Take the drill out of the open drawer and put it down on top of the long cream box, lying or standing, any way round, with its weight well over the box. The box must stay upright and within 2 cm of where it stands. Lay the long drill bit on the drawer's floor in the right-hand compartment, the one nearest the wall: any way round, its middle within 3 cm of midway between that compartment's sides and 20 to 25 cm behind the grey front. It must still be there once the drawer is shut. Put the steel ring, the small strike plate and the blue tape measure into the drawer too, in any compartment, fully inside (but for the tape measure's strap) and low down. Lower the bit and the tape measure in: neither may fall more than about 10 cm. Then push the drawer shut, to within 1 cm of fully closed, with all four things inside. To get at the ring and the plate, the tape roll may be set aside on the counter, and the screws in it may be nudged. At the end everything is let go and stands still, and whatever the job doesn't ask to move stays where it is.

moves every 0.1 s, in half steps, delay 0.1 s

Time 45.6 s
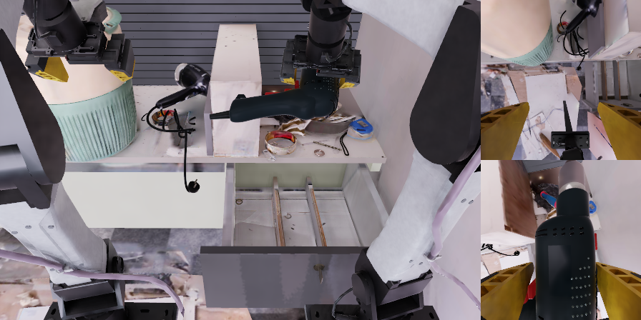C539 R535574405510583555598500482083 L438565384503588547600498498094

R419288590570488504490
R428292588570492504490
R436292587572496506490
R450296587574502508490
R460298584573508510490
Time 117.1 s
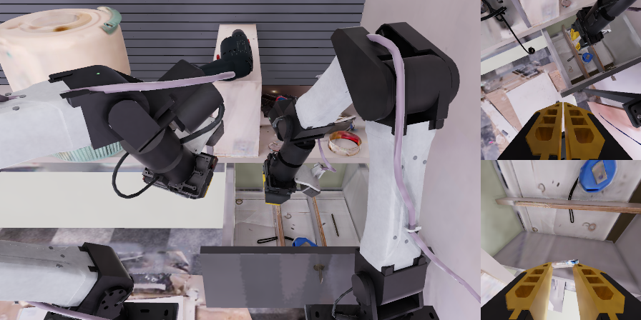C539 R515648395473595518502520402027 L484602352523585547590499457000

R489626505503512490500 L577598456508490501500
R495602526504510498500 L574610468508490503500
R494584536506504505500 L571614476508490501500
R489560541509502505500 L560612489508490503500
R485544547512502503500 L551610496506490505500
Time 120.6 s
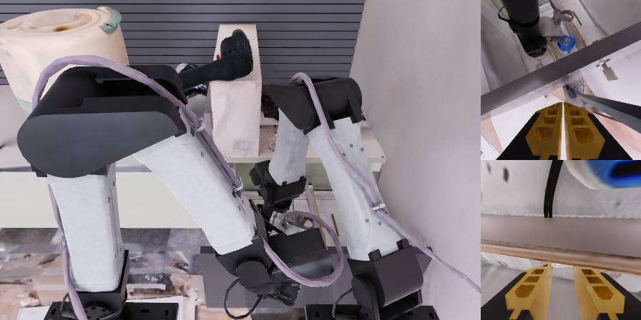C539 R512685395481596520498520402028 L517648342523583550590501457000

R497492508
R497492506502500502514
R497492506502500500510
R497492506
R497492506
R498492504
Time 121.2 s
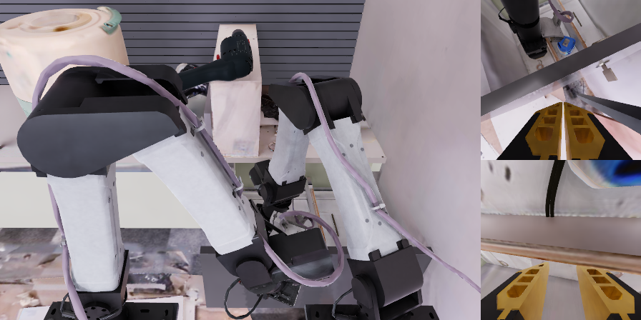C539 R512685395481596520498520402038 L517647342523583551590501457000

R498492504
R498494502
R499456506502500502500
R499416510504500502500
R509374509506500505500
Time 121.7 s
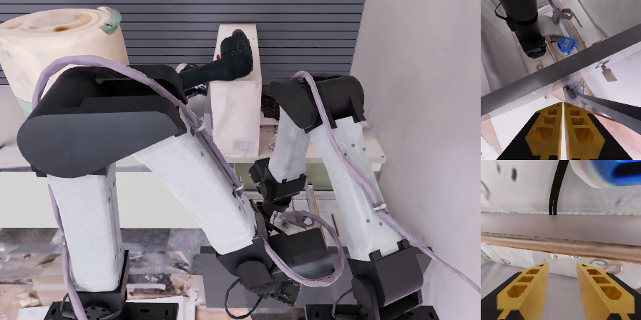C539 R511681396481596521498521402038 L518647342523583551590501457000

R524362501503498506500
R552366488
R574376484
R579374493503478492500
R574372502510458481500
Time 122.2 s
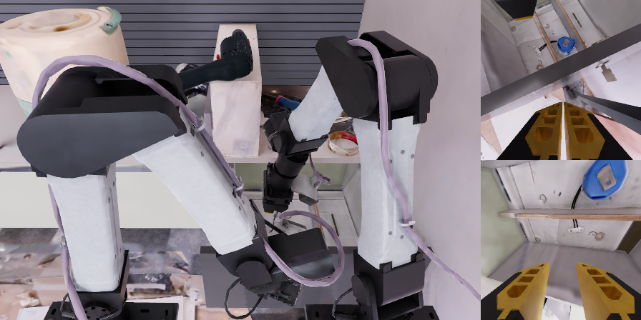C539 R519650397480595523496523403038 L518647342523583551590501457000

R555386510515434472500
R544400517520418466500
R539420510517408460500 L501500530
R540432506515406455500 L503500563
R548430505517406454500 L499504595
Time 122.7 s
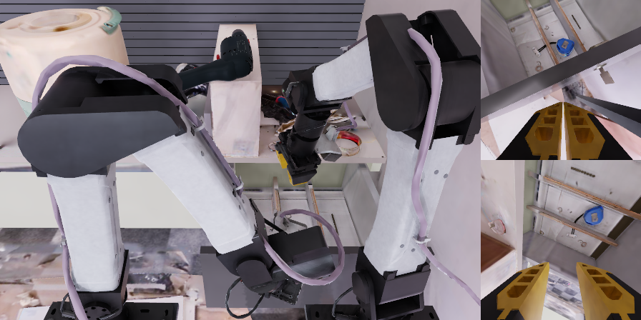C539 R528628397488597522540525412038 L519647344524582552591500458000

R553422508519406454500 L496508604499506508500
R572410508521406454500 L494506622501506510500
R588402508521406454500 L493498634505506511500
R598402505521412460500 L494496638507506509500
R598404503520418466500 L496494638507506507500
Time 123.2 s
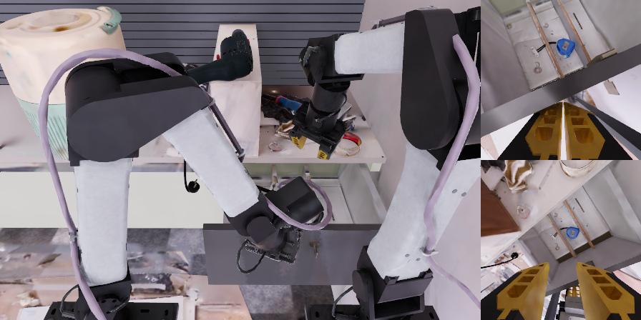C539 R540611397498595531585518450038 L520648363524584548591497459000

R589408500519430470500 L497494636507506505500
R575412498521436474500 L499492637507506505500
R556438500514444481500 L500490639508506503500
R546466503504452486500 L500486641508506503500
R530498501495462489500 L498484639508506501500
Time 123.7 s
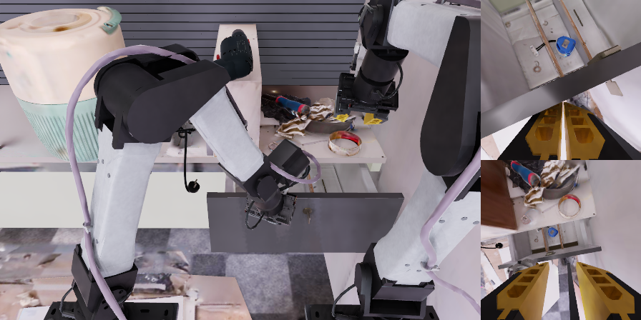C539 R558593397503590544599504484038 L521650387523585547591499459000

R520516502491472493500 L499484633508506501500
R508522503490480497500 L500484621508506501500
R502520502492488501500 L500484611508506499500
R500514504494492503500 L501484599506506499500
R500514502493494505500 L500484591506504499500
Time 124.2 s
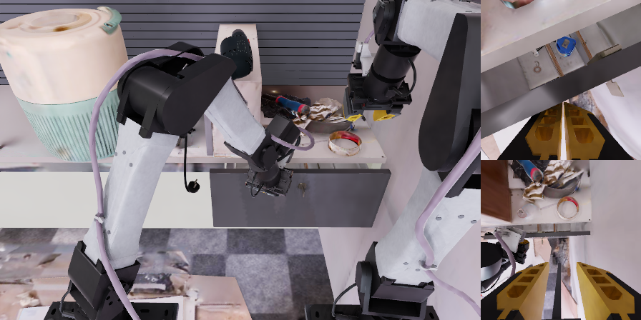C539 R562592396503590543600498497038 L521650408522585548591500458000

R500514502495496506500 L499484584506504499500
R500514504495498506500 L497484582506504497500
R500514504495498506500 L496482572506504497500
R500514504495498506500 L495482564506504497500
R500514504495498506500 L491476563510500497500
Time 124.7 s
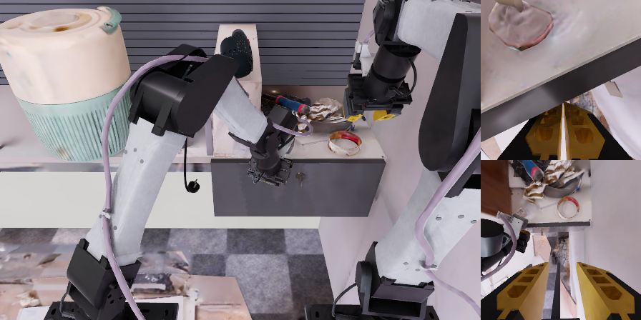C539 R562592396503590543600497498038 L523652416523587544590499456000

R500514504495498506500 L487472563512498497500
R500514504495498506500 L483468564515496496500
R500512502495498506500 L483468564517496496500
R500508502 L481468564516496498500
L481468564516496498500
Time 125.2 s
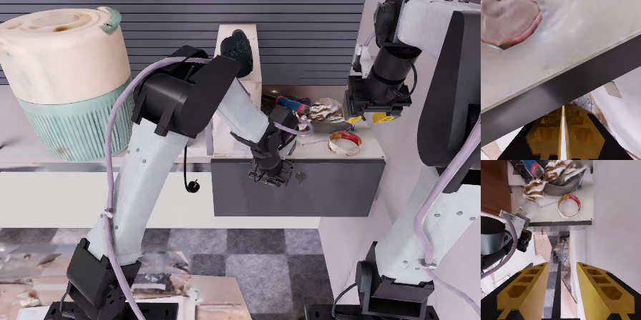C539 R562594397502591541600499498038 L524653416524588542589498455000

L481466564516496498500
L481466564516494498500
L480466566516494498500
R500500500500500500540 L488476537516494498540
R500498500500500500540 L493484507516494498540
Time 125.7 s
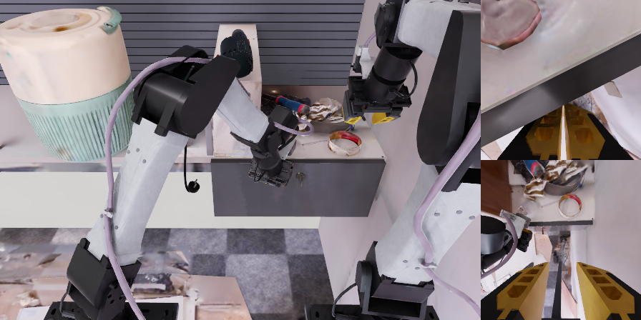C539 R562594397501591541600500499049 L524653415525588542589497454008

R500498500500500500535 L477482473518490500540
R500498500500500500517 L452474446514486504540
R500498500500500500508 L448454424508490503540
L465438420506496499526
L478440431506498497510
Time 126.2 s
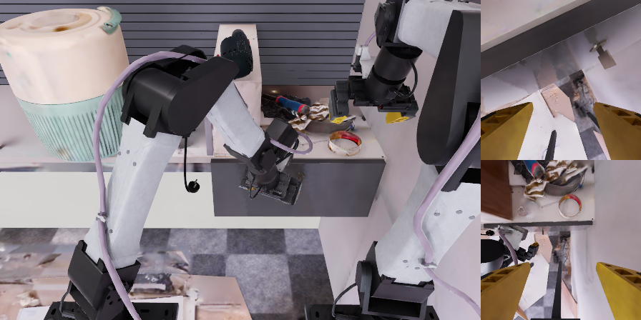C539 R562594397501591541600500499094 L520652405522585548590501456087

L476450443504498496500
L479466455
L480474466
L487482476
L488486483
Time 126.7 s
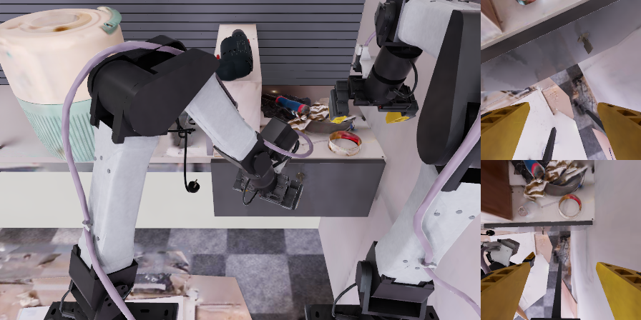C539 R562594397501591541600500499094 L518644396523583550590502457093

L489490487
L489490487
L491490487
L491490489
L491490489
L491490489
L491490489
L491490487
L493490491
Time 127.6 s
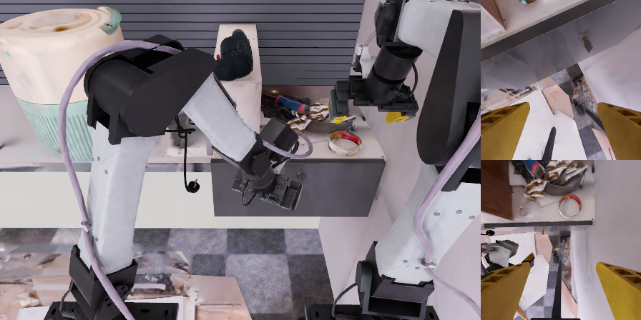C539 R562594397501591541600500499094 L517644396522583550590502457093

L497494494
L497498494
L497500494
L495500493
L495500493
L497500494
L497498494
L497498494
L497498494
L497498494
L497498494
L498498496
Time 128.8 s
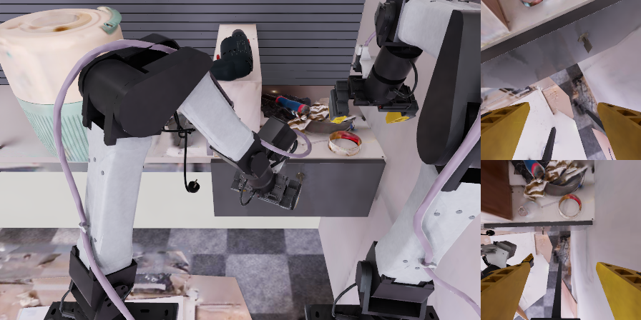C539 R562594397501591541600500499094 L517643395523583551590501457093

L498500496
hold
L498502496
hold
hold
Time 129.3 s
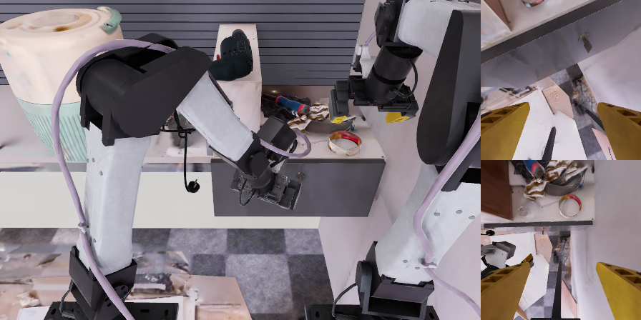C539 R562594397501591541600500499094 L517643395523583551590501457093

hold
hold
hold
hold
hold
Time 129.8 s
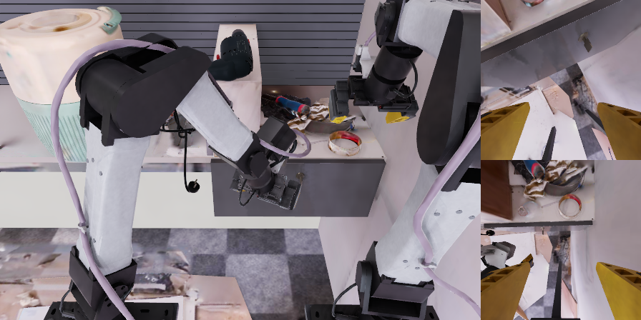C539 R562594397501591541600500499094 L516643395523583551590501457093

hold
hold
hold
hold
hold
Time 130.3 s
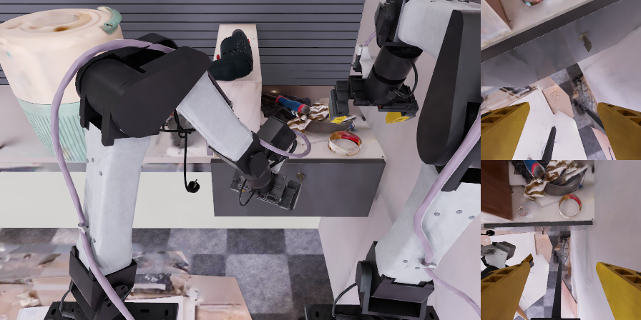C539 R562594397501591541600500499094 L516643395523583551590502457093

done
